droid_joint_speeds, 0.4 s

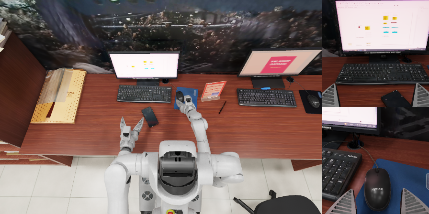R joints -58 1 -14 -125 -4 -65 1, 578 -85 69, 77 17 -61, 22 -98 1, 76. L joints 127 -3 -8 -164 -4 18 -6, 344 254 219, 93 -1 -36, -1 -100 -1, 119. Camera -140 40 1302, 47 3 -88, 2 -100 -2

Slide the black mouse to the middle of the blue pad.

[0.15, 0.05, 0.01, 0.39, 0.00, 0.23, -0.01, 0.35, 0.00, 0.00, 0.00, 0.00, 0.00, 0.00, 0.00, 0.01]
